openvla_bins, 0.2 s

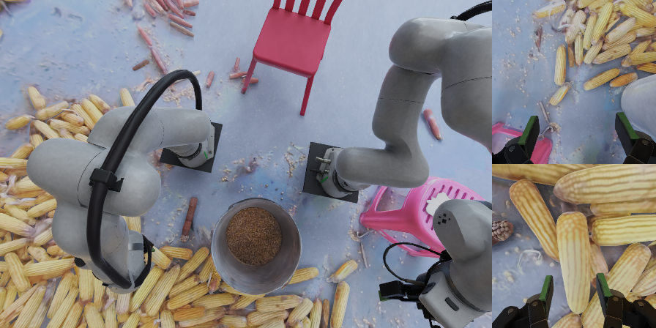R -418 390 974, 16 38 91, -56 80 -23, 56. L 389 347 583, -10 61 78, -98 -20 3, 91. Camera 1145, 0 -20 -98

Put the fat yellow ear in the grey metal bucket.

128 128 128 128 128 128 158 128 128 128 128 128 128 255
